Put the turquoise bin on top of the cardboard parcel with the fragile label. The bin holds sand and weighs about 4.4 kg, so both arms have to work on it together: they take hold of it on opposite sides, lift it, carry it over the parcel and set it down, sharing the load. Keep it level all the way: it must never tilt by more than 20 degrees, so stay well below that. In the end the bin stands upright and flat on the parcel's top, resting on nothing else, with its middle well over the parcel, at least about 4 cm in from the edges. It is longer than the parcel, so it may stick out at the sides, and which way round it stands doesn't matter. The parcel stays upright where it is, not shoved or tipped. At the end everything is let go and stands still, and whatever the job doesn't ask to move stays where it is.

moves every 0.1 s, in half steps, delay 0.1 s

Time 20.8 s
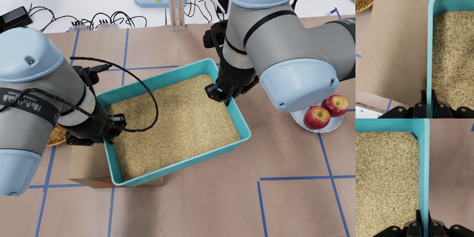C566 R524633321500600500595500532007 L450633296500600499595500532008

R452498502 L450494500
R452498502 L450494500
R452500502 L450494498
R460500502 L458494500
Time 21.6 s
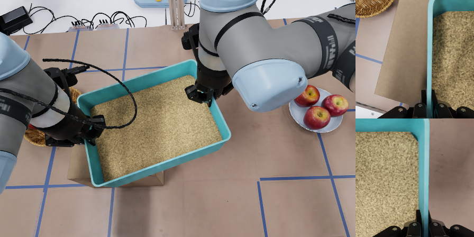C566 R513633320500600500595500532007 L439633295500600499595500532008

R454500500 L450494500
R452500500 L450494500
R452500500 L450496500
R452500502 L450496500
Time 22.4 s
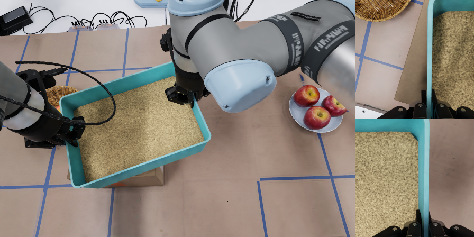C566 R502633320500600500595500532007 L428633295500600499595500532008

R454500500 L452494500
R454500500 L452494500
R456500502 L454496500
R460500502 L456496500
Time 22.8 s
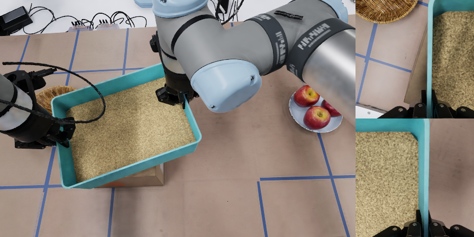C566 R497633320500600500595500532007 L423633295500600499595500532008

R462500502 L460496500
R466500502 L464494500
R470498502 L466494500
R476498502 L474494500
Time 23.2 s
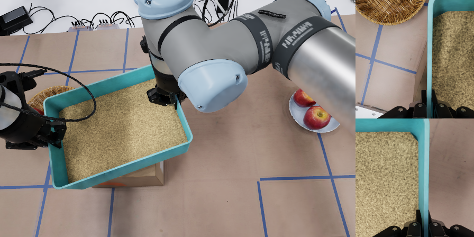C566 R492633320500600500595500532007 L418633295500600499595500532008

R480502502 L476498502
R482504502 L480500502
R484506502 L480502502
R484506502 L482502502
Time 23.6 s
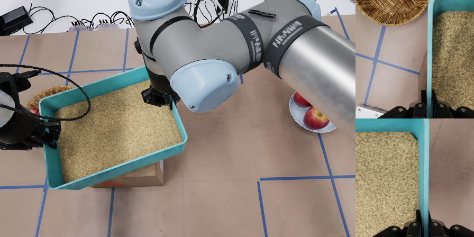C566 R489633319500600500595500532007 L415633294500600499595500532008

R486506502 L482502502
R488506504 L484502502
R488506504 L484502502
R490506504 L486500504
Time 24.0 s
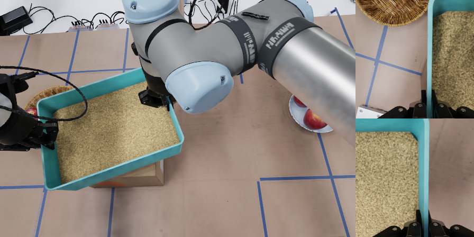C566 R487634319500600500595500532007 L413634294501600499595500532008

R492504504 L488500504
R494504504 L490500504
R496504504 L492500504
R498506504 L494500504
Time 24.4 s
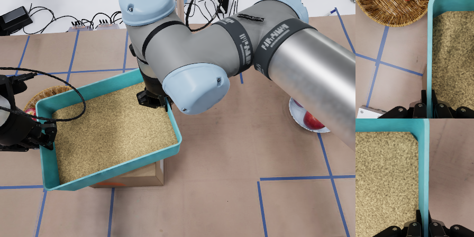C566 R486635319500600500595500532007 L412635294501600499595500532008

R498506504 L496502504
R500508504 L496502504
R500508502 L496504502
R500510502 L496504502
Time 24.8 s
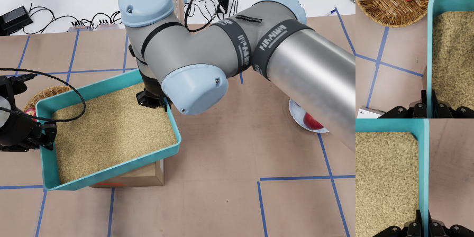C566 R486635319500600500595500532007 L412636294501600499595500532008

R500510502 L496504502
R498508502 L496504504
R498508502 L496504504
R498508502 L496504504
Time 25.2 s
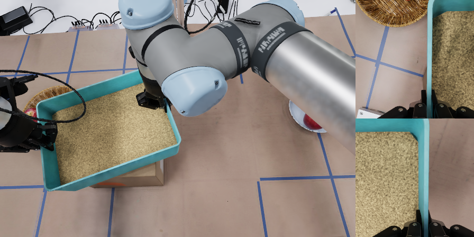C566 R486636319500600500595500532007 L412637294501600499595500532008

R500508502 L496502504
R500506502 L496500504
R500504502 L496498502
L496496502
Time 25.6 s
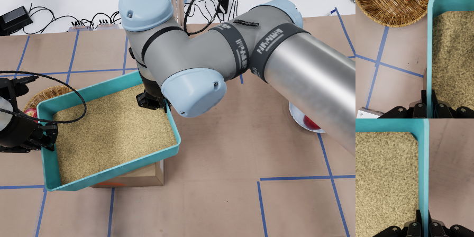C566 R486637319500600500595500532007 L411637294501600499595500532008

L496496502
L496496502
L498496502
L498496502
L498496502
L498496502
L498496502
L498496502
L498496502
L498496504
R502502502500500500525 L498496504502500502524
R502502502500500500525 L498496504502500502524
R502502502500500500525 L498496502502500502524
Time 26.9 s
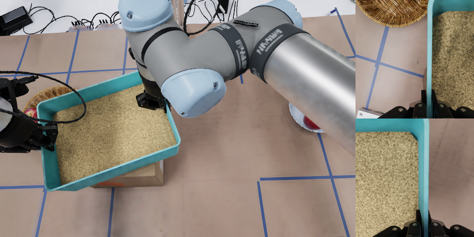C566 R485637319500600500595500532007 L411638294501600499595500532008

R502502502500500500525 L498496504502500500524
R500502500498500500516 L500496502500500500514
hold
hold
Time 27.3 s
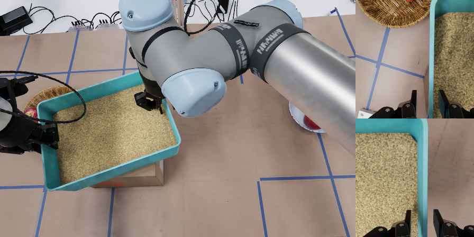C566 R486637320500600500595500532032 L411637294500600500595500532032

hold
hold
hold
hold
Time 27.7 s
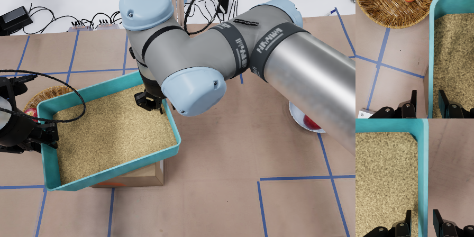C566 R486637320500600500595500532032 L411637295500600500595500532032

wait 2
R500488500502500500540 L500488500500500500540
R500476500502500500540 L500476500500500500540
R500464500502500500540 L500466500502500500540
R500454500500500500540 L500458500502500500540
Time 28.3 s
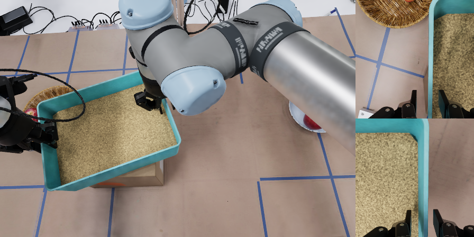C566 R486637320500600500595500532037 L411636295500600499595500532039

R500456500500500500540 L500460500502500500540
R500454500500500500531 L500458500500500500527
R500452498500500500517 L500456500500500500516
R500450498502500500516 L500454500500500500516
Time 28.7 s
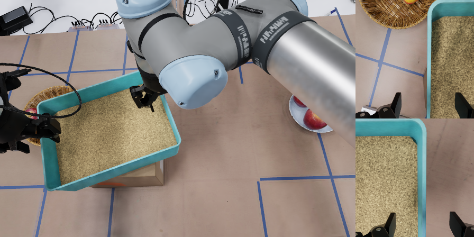C566 R486632320500600499595500532076 L411631295500600500595500532078

R500448498502500500508 L500452500
R500446498 L500450500
R500446498 L500448500
R500446498 L500448500
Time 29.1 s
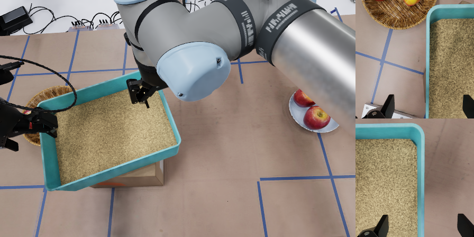C566 R486626320500600500595500532088 L411626295500600500595500532088

R500446498 L500448500
R500456498 L500458500
R500466498 L500470498
R500478498 L500482498
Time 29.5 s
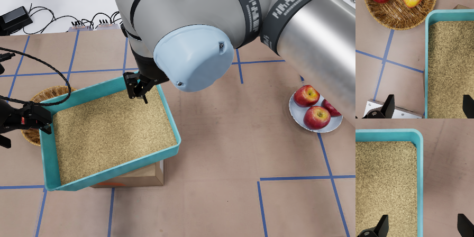C566 R486621320500600500595500532088 L411620295500600500595500532088

R500486498 L500490498
R500492498 L500494500
R500494498
R500496498
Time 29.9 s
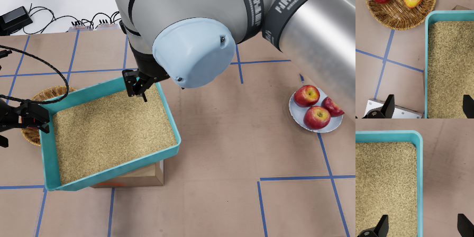C566 R486619320500600500595500532088 L411618295500600500595500532088

hold
hold
hold
hold
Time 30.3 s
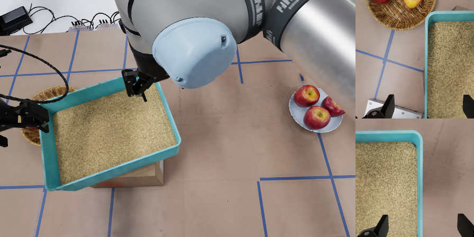C566 R486618320500600500595500532088 L411618295500600500595500532088

hold
hold
hold
hold
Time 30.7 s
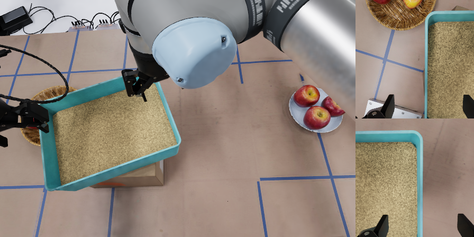C566 R486618320500600500595500532088 L411618295500600500595500532088

hold
hold
hold
hold
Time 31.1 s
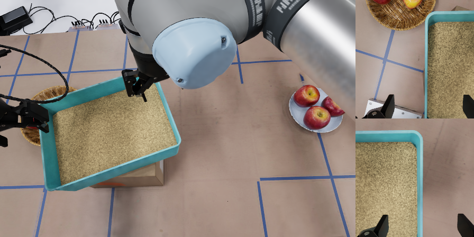C566 R486618320500600500595500532088 L411618295500600500595500532088

hold
hold
hold
hold
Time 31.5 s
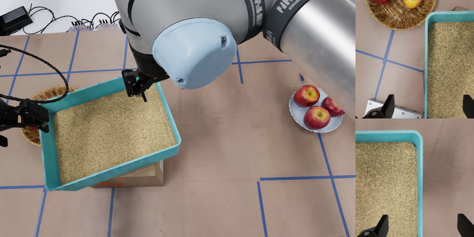C566 R486618320500600500595500532088 L411618295500600500595500532088

done
